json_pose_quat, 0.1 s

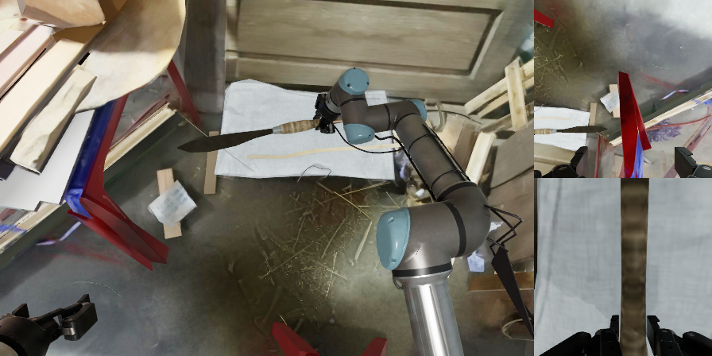R 919 -203 84, 18 18 -97, -98 -2 -19, 32. L 363 391 641, 50 -2 -87, 2 100 -1, 88. Camera 239 86 1311, 38 -7 -92, -17 -99 0
{"right": {"position": [0.919, -0.203, 0.084], "rotation": [0.128, -0.714, 0.688, -0.003], "gripper": 0.032}, "left": {"position": [0.363, 0.391, 0.641], "rotation": [0.258, 0.009, 0.966, -0.007], "gripper": 0.088}}

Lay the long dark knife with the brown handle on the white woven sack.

{"right": {"position": [0.920, -0.203, 0.081], "rotation": [0.128, -0.714, 0.688, -0.004], "gripper": 0.000}, "left": {"rotation": [0.259, 0.008, 0.966, -0.007]}}
